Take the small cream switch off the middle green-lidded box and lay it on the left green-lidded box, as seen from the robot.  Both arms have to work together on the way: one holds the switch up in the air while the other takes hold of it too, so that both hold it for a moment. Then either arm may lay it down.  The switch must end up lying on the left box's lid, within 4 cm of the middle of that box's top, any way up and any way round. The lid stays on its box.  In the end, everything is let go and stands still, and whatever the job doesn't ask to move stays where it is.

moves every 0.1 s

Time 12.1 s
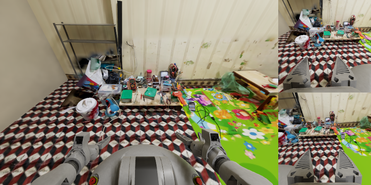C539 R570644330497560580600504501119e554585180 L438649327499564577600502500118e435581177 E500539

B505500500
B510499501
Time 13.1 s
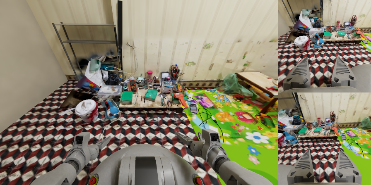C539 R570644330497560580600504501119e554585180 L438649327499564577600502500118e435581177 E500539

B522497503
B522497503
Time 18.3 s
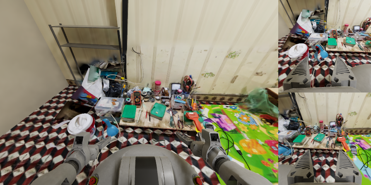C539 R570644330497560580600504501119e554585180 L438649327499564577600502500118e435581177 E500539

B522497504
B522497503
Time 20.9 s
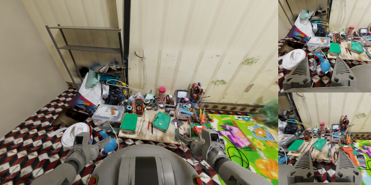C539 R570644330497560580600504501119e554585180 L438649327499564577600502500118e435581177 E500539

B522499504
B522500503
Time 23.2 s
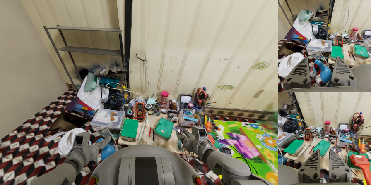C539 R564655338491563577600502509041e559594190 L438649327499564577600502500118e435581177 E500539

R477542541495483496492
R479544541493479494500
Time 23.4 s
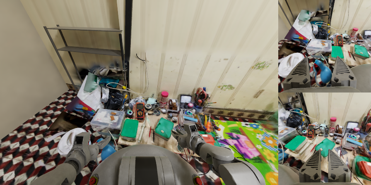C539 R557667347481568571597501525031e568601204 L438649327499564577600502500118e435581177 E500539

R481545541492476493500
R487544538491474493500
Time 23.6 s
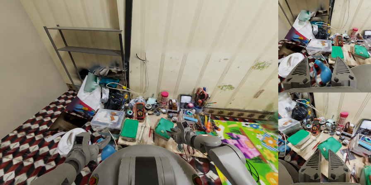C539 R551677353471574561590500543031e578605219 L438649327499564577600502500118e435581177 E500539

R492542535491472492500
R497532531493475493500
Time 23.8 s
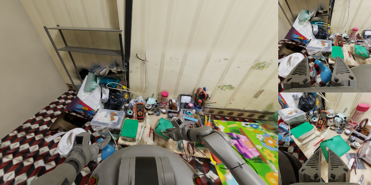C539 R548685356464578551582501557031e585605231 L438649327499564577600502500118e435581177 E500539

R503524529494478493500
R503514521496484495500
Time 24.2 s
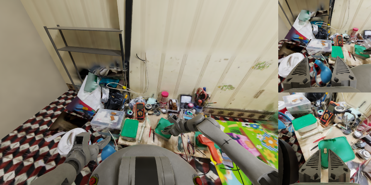C539 R548694363459584536566501575031e591602252 L438649327499564577600502500118e435581177 E500539

R501498505
hold
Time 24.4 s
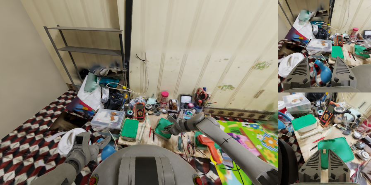C539 R548693364459584536566500575031e591602252 L438649327499564577600502500118e435581177 E500539

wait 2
R500502501500500500495
R499503501500500500495
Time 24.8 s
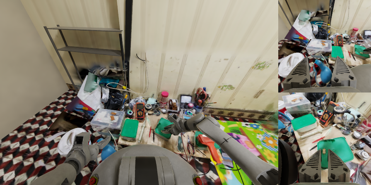C539 R548694364459584535566500575028e591602253 L438649327499564577600502500118e435581177 E500539

R498504500500501500495
R498503500
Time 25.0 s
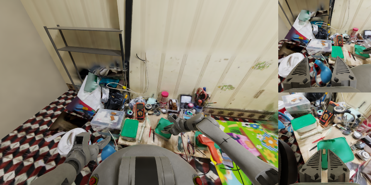C539 R548694364459584536566500575025e590602253 L438649327499564577600502500118e435581177 E500539

R500504499
R501506499
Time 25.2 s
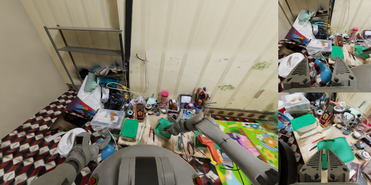C539 R548695364459584536567500575024e590602253 L438649327499564577600502500118e435581177 E500539

R500506500
R499504500
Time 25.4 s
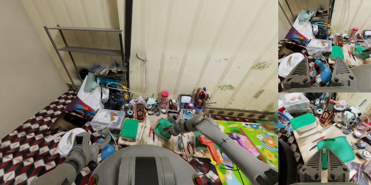C539 R548696364459584536567500575024e590602253 L438649327499564577600502500118e435581177 E500539

R499503501
R499504500
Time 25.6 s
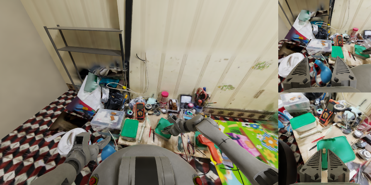C539 R548696364459584536567500575024e590602253 L438649327499564577600502500118e435581177 E500539

R499505500
R499505500
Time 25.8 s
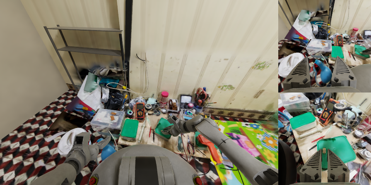C539 R548697364459584536567500575024e589602253 L438649327499564577600502500118e435581177 E500539

R499504501
R499503501
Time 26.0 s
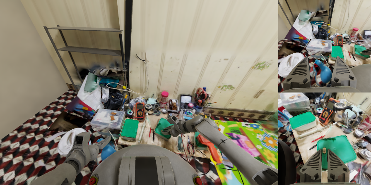C539 R548698364459584536567500575024e589603253 L438649327499564577600502500118e435581177 E500539

R499503501
R499503500
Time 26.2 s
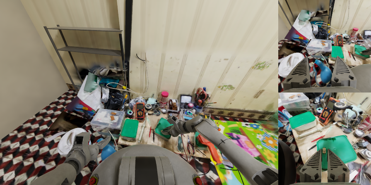C539 R548699364459584536567500575024e589603253 L438649327499564577600502500118e435581177 E500539

R499503500
R499503500
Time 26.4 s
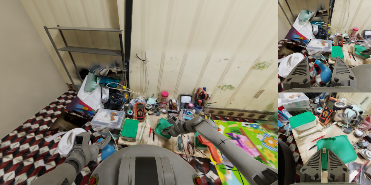C539 R548699364459584536567500575024e589603253 L438649327499564577600502500118e435581177 E500539

R499503500
R499503501
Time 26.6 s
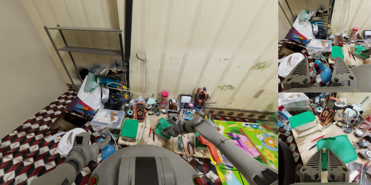C539 R548699364459584536567500575024e589603253 L438649327499564577600502500118e435581177 E500539

R499503501
R500500500
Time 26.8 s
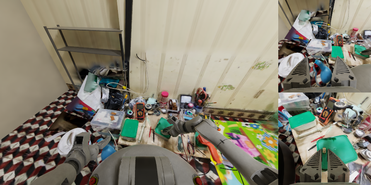C539 R548699364459584536567500575024e588603253 L438649327499564577600502500118e435581177 E500539

R500500500
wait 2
R500501499500500500495
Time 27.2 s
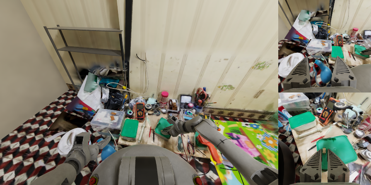C539 R548699365459584536566500575023e588603253 L438649327499564577600502500118e435581177 E500539

R500500499500500500495
R501500499500500500495
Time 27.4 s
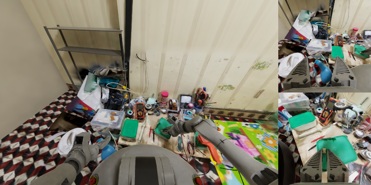C539 R548699365459584536566500575019e588603253 L438649327499564577600502500118e435581177 E500539

R501500499500500500495
R500501499500500500495
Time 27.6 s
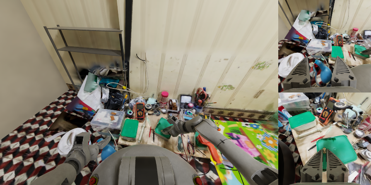C539 R548699365459584536566500575015e588603253 L438649327499564577600502500118e435581177 E500539

R500500499500500500495
R500500499500500500495
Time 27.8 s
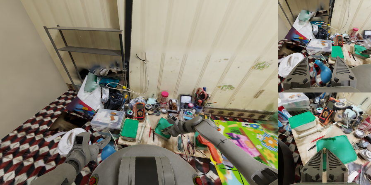C539 R548699365459584536566500575012e588603253 L438649327499564577600502500118e435581177 E500539

R500500499500500500495
R500501499500500500495
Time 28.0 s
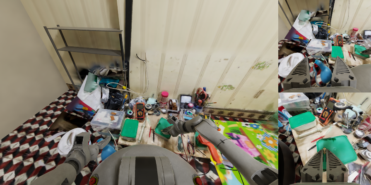C539 R548699365459584536566500575012e588603253 L438649327499564577600502500118e435581177 E500539

R500501499500500500495
R500500500500500500508
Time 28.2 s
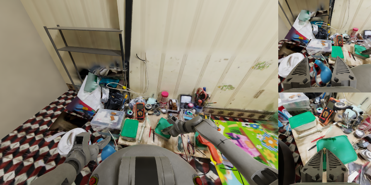C539 R548699365459584536566500575012e588603253 L438649327499564577600502500118e435581177 E500539

hold
hold
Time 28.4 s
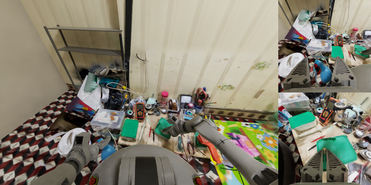C539 R548699365459584536566500575012e588603253 L438649327499564577600502500118e435581177 E500539

hold
R499492500 L505502508501504502460
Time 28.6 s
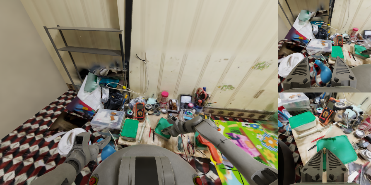C539 R548699365459584536566500575012e589603253 L438650328499564577600502499108e434581178 E500539

R499484500501498500500 L509504516502509503460
R490470501505494500500 L518506532505518506460
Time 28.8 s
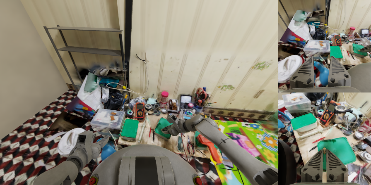C539 R546694365458583537564499577012e590602253 L442651332505562578599504490069e429583182 E500539

R481460503508490500500 L522509544507524509460
R466462504511485500500 L526511550508529512466
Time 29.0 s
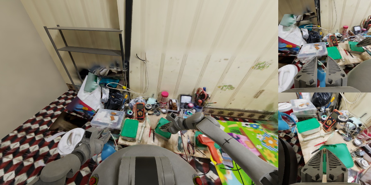C539 R541686366455581538558493581012e592601251 L447654340515559579596511473035e420586190 E500539

R454465507514482500500 L530512552509532513490
R443472506515479501500 L529512550509534513500
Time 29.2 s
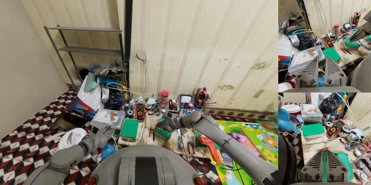C539 R531680366450577540546485588012e593601251 L455657350529557577585521452030e409588203 E500539

R440476509516479501500 L526512547509534513500
R439483511516479500500 L523512543510533513500
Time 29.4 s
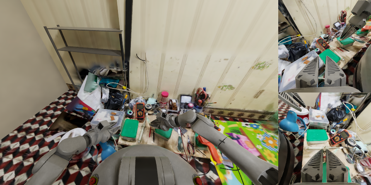C539 R519677367444573539532475591012e592601253 L462661358543556571569530434030e401588217 E500539

R438485512516479501500 L522512541510533513500
R439487514515480501500 L519511536510532513500
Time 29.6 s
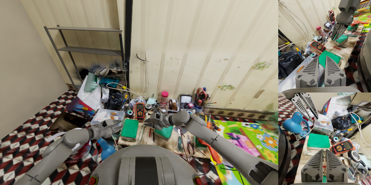C539 R509675368439569538521468592012e590602256 L467665362552556564554537424030e398587228 E500539

R441489514515481501500 L516508535510530512500
R447490513513484502500 L513506529509526510500
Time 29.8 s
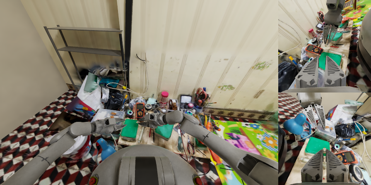C539 R497675370434566536508458591012e586602261 L472669366561557555532545417030e397586243 E500539

R454491511512486501500 L511503526508523509500
R467493508508490501500 L508501518506516506500
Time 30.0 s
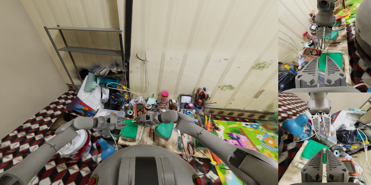C539 R488674372430563534499451587012e581602266 L474671369566559546515550415030e398585255 E500539

R477494506505494501500 L505496515505509503500
R489496504503497501500 L503499506502505502500
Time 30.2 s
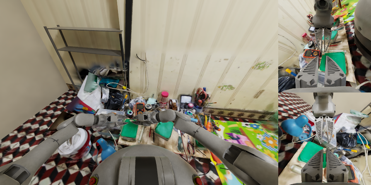C539 R483673373428561533495448585012e579601269 L475670373568559544507554416030e399584261 E500539

R495497502 L502499502
R498499501
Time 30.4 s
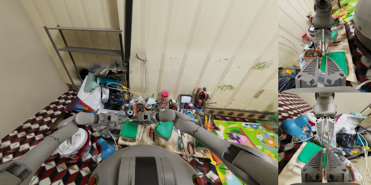C539 R483673373427560533495447585012e578601269 L475670373568559543506554416030e399584262 E500539

R498498500 L501501499
R498498500 L501501499
R498498500 L501501498
R498498500 L501501498
R498498500 L501501498
R498498500 L501501498
R498499499 L501501498
L501501498
L501501498
L501501499
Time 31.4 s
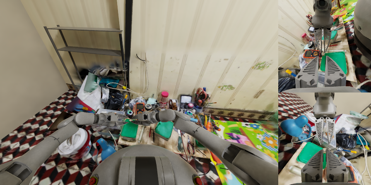C539 R483673374427560533495447585012e578601269 L475670373568560543506554416030e399584262 E500539

hold
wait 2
L502501501500500500495
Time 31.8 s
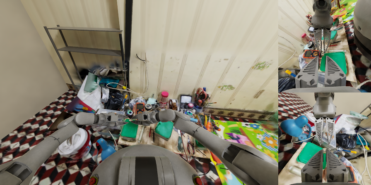C539 R483672374427560533495447585012e578601269 L476670373568560543506554416029e399584262 E500539

L503502502500500500495
L504504503
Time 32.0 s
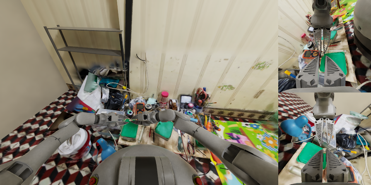C539 R483672374427560533495447585012e578601269 L476671373568560543505554416025e400584262 E500539

L505505504
L506505505
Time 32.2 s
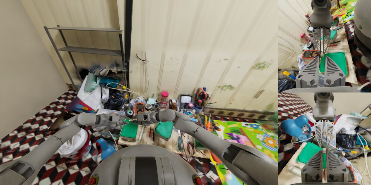C539 R482672373427560533495447585012e578601269 L478673374568560542505554416025e401585263 E500539

L506504506
L506504506
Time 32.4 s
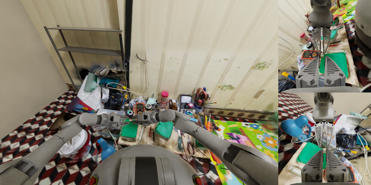C539 R482672373427560533495447585012e578601269 L479673374568560542505554416025e402585264 E500539

L506504506
L504502505
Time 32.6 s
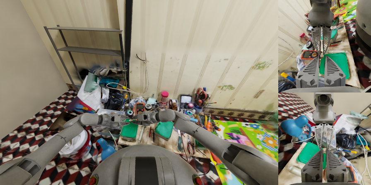C539 R482672373427560533495447585012e578601269 L480675375568560542505554416025e403586265 E500539

L503501504
L501500502
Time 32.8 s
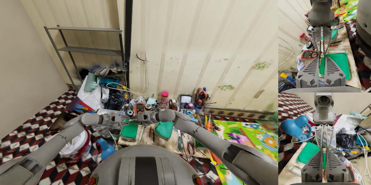C539 R482672373427560533495447585012e578601269 L481675375568560542505554416025e403586266 E500539

hold
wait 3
L500499501501499499495
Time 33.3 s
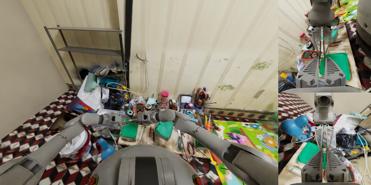C539 R482672373427560533495447585012e578601269 L481675376568560543506554416024e403586266 E500539

L500500501501499499495
L500500500500500500495
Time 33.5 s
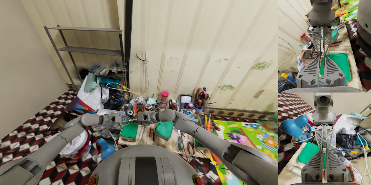C539 R482672373427560533495447585012e578601269 L481675376568559543506554416019e403586266 E500539

L499500501500500500495
L499500501500500500495
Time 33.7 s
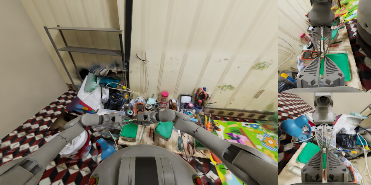C539 R482672373427560533495447585012e578601269 L481675376568559543506554416015e403586266 E500539

L499500501500500500495
L499500501500500500495
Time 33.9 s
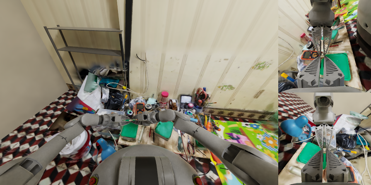C539 R482672373427560533495447585012e578601269 L481675376568559543506554416013e403586266 E500539

L499500501500500500495
L500500500500500500495
